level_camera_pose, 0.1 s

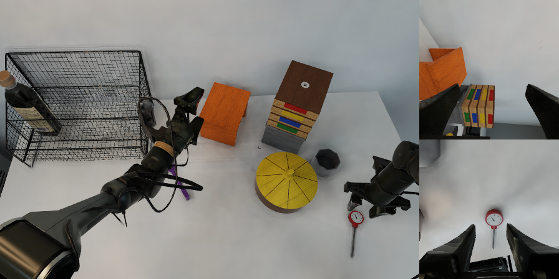R 392 737 221, -9 98 -16, 95 3 -32, 49. L -28 567 417, 47 7 88, 3 -100 6, 99. Camera 792, 0 87 50, 100 0 0
R598684305491598484595503468049 L493642354547507588503400506099

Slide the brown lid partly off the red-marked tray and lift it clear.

R592675311483599504596517479046 L508642361552524582513403520100
